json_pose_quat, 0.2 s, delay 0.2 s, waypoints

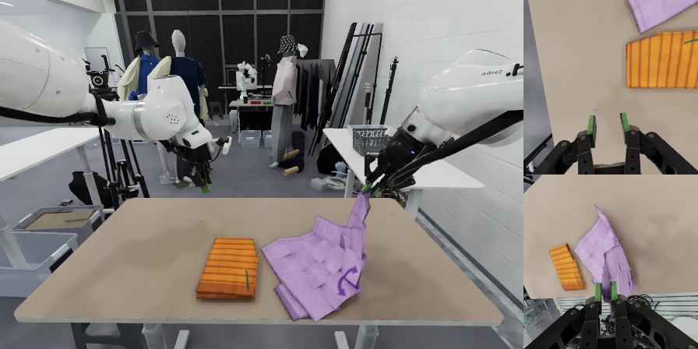R 426 -296 262, 24 39 -89, -23 -86 -45, 12. L 587 160 198, 18 -18 -97, -98 -1 -18, 36. Camera -158 -32 563, 92 2 -40, 1 -100 -1
{"right": {"position": [0.426, -0.296, 0.262], "rotation": [0.219, -0.961, 0.143, -0.092], "gripper": 0.012}, "left": {"position": [0.587, 0.160, 0.198], "rotation": [0.001, -0.699, 0.704, -0.126], "gripper": 0.036}}

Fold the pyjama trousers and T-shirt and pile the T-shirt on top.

{"right": {"position": [0.400, -0.403, 0.155], "rotation": [0.164, -0.973, 0.136, -0.089], "gripper": 0.000}, "left": {"rotation": [0.001, -0.699, 0.704, -0.125]}}
